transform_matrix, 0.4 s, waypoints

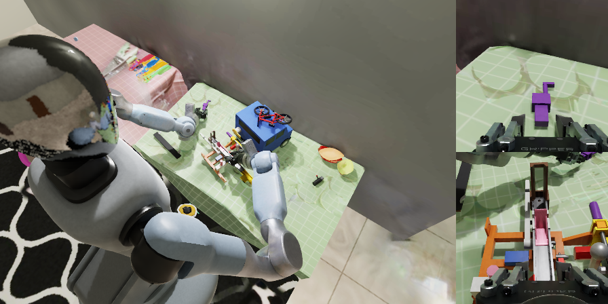R 483 51 67, 9 72 -69, 98 -17 -5, 33. L 643 374 15, 76 40 -52, 48 -88 2, 37. Camera -15 -393 1122, 41 36 -84, 67 -75 0
right matrix: 0.154 0.984 0.094 0.483 0.671 -0.174 0.721 0.051 0.726 -0.048 -0.687 0.067; gripper: 0.033
left matrix: 0.446 0.480 0.756 0.643 0.261 -0.877 0.402 0.374 0.856 0.018 -0.516 0.015; gripper: 0.037

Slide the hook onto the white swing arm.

right matrix: 0.153 0.984 0.094 0.483 0.671 -0.173 0.721 0.052 0.726 -0.048 -0.686 0.067
left matrix: 0.443 0.480 0.757 0.649 0.260 -0.877 0.404 0.378 0.858 0.018 -0.513 0.013; gripper: 0.036
